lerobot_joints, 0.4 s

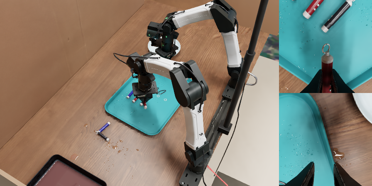R joints 8 111 81 -59 0 29, 359 -200 68, 1 -1 -100, -35 -94 0, 27. L joints -25 107 81 -61 -1 27, 320 98 94, 4 -2 -100, -79 -61 -2, 12. Camera -74 849 1120, 32 -57 -76, -87 -49 0
{"right_j1.pos": 8.3, "right_j2.pos": 111.4, "right_j3.pos": 80.6, "right_j4.pos": -58.6, "right_j5.pos": -0.1, "right_j6.pos": 28.8, "right_grip.pos": 28, "left_j1.pos": -25.2, "left_j2.pos": 106.8, "left_j3.pos": 80.9, "left_j4.pos": -61.4, "left_j5.pos": -0.7, "left_j6.pos": 26.7, "left_grip.pos": 12}

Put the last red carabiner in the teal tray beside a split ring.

{"right_j1.pos": 0.2, "right_j2.pos": 115.6, "right_j3.pos": 88.8, "right_j4.pos": -61.6, "right_j5.pos": -0.8, "right_j6.pos": 26.1, "right_grip.pos": 29, "left_j1.pos": -31.2, "left_j2.pos": 107.4, "left_j3.pos": 80.5, "left_j4.pos": -61.0, "left_j5.pos": -0.5, "left_j6.pos": 30.7, "left_grip.pos": 5}
